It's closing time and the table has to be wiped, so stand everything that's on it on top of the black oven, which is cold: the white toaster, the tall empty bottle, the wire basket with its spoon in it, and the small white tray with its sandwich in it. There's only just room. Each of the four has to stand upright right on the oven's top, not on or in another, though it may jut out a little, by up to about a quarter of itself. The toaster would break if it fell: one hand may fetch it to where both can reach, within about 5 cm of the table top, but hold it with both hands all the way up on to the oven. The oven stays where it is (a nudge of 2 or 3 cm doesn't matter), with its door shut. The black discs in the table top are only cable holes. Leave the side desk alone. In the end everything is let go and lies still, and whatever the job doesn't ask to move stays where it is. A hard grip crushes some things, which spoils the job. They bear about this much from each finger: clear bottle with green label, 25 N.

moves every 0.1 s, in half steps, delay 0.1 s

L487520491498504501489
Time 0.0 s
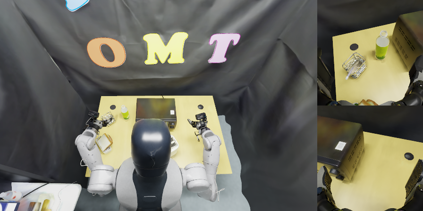C557 R576769404472527592596498529121e586791276 L406766401524526593597502475121e420793284

L473540482495508503489
L460556473488512503460
L459556471484518503466
L458552473483516506478e424474466
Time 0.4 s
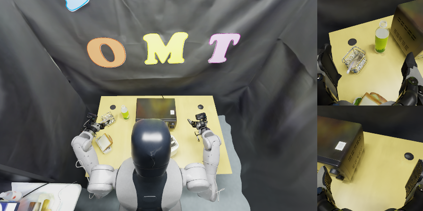C557 R576769404472527592596498529121e586791276 L401775396533533588593501464082e414791280

L457552474484514508471e425470463
L459558471484514508475
L461556474483512506485
L459554475483510506482e443464474
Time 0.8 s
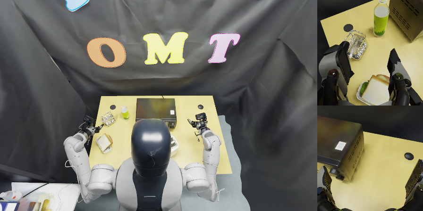C557 R576769404472527592596498529121e586791276 L394784392540542582590501456055e402786275

L459556475484510508483e440460471
L463558473484510508490
L464556475486508507488
L460558477486506507489
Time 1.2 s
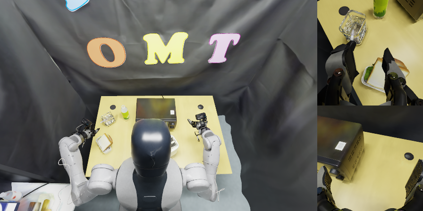C557 R576769404472527592596498529121e586791276 L386794387543552574586501449036e392780271

L463554478486504507493e456460481
L463554478486504509493e451454481
L460564473483506510494
L464562475484506508500
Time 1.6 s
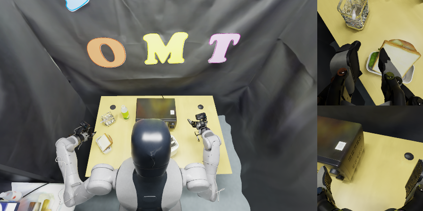C557 R576769404472527592596498529121e586791276 L378807382542563566584501446023e384772269

L467552482486504507500e456452497
L469548482485504510500
L473544482486504509500
L481534487491502504500e475470503
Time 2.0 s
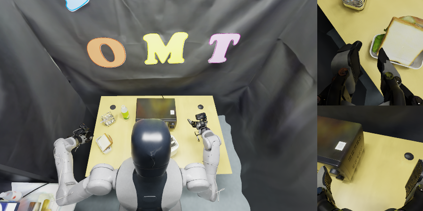C557 R576769404472527592596498529121e586791276 L371816379540570559582500443022e378766270

L484526490493502503500
L489526490490504507500
L493520495492504506500e476466509
L493514499494504505500e471456509
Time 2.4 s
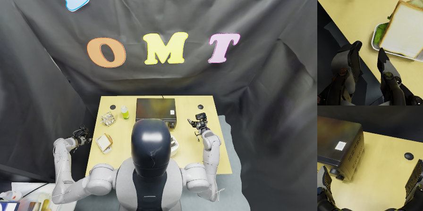C557 R576769404472527592596498529121e586791276 L369820378539574555582500442022e375762271

L489518492492504506500
L492518493492502506500
L495514498494502505500e480466514
L496510500495502503500e476456514
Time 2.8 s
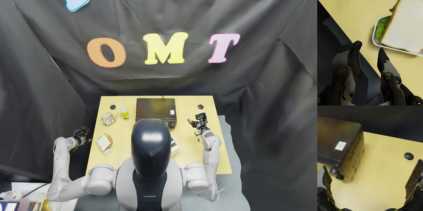C557 R576769404472527592596498529121e586791276 L368823377538578551580500440022e371756273

L497508493
L497506495
hold
hold
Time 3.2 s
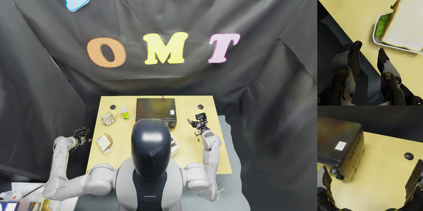C557 R576769404472527592596498529121e586791276 L367824376537579548580499440022e369752274

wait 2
L511524514
L525548528501502502500
L526538521
L525536524e500504529
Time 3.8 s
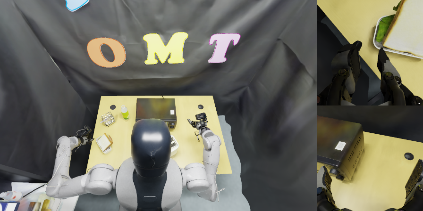C557 R576769404472527592596498529121e586791276 L371831379537579548579500439022e370756278

L525548530e502510537
L528554522498504501500
L533552526
L533552526
